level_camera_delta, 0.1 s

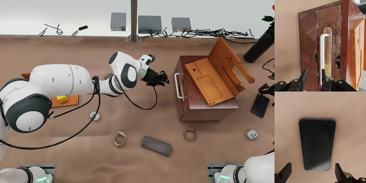R 824 963 422, -20 93 -32, 83 -2 -55, 88. L 179 840 479, 79 61 1, 61 -79 3, 34. Camera 1021, 2 89 45, 100 -2 0

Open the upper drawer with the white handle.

R507508504501501502500 L519498503502499495501
